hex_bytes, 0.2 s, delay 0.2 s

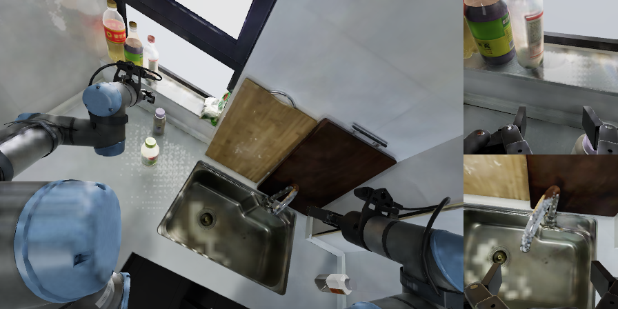R 453 436 140, 10 89 44, 97 0 -23, 88. L -145 588 598, 11 57 81, 99 0 -14, 58. Camera 695, 31 79 53, 93 -37 0

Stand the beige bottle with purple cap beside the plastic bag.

80080080080080080000070A8E181C7BD7FC827587
